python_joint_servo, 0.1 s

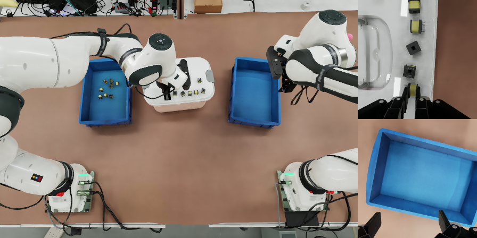R joints 12 -25 7 -150 4 126 -79, 373 -393 240, 1 0 -100, 99 11 1, 90. L joints -20 13 -34 -121 11 131 22, 350 80 176, 0 0 -100, -99 -13 -1, 15. Camera -87 23 1040, 35 0 -94, 0 -100 -1
right.servo_j([0.212, -0.436, 0.121, -2.611, 0.072, 2.193, -1.381])
right.gripper.move(0.090)
left.servo_j([-0.348, 0.222, -0.598, -2.114, 0.200, 2.286, 0.382])
left.gripper.move(0.015)

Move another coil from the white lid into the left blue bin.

left.servo_j([-0.347, 0.229, -0.602, -2.110, 0.195, 2.291, 0.394])
left.gripper.move(0.000)
